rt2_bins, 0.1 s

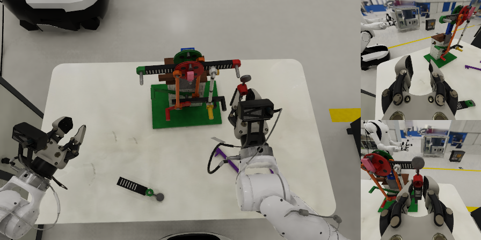R 498 -124 308, 100 4 2, 4 -100 0, 23. L 459 307 261, 86 -51 -4, -51 -86 0, 40. Camera 186 53 897, 39 -2 -92, -6 -100 0

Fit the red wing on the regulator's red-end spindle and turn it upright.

0 130 129 128 128 128 128 255 128 128 128 128 128 128 173
